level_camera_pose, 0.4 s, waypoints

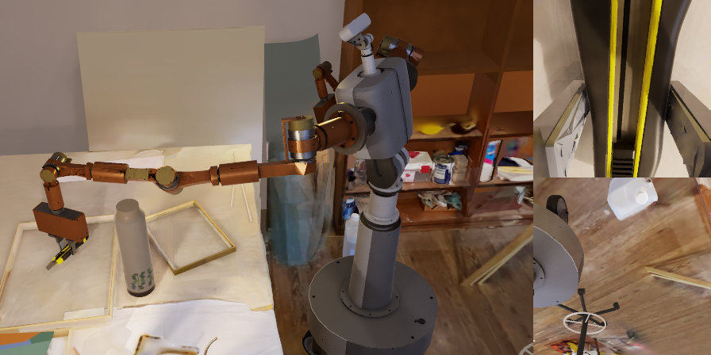R 306 1343 2357, 27 95 -15, 50 -1 87, 84. L -625 1213 1374, 0 100 0, 93 0 -36, 32. Base. Camera 1246, 0 56 83, 100 0 0
R576836839527595485550499587084 L344803594500600500593500464032 B500500500

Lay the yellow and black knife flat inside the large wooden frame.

R576836839527595485550499586084 L344806594500600500593500463021
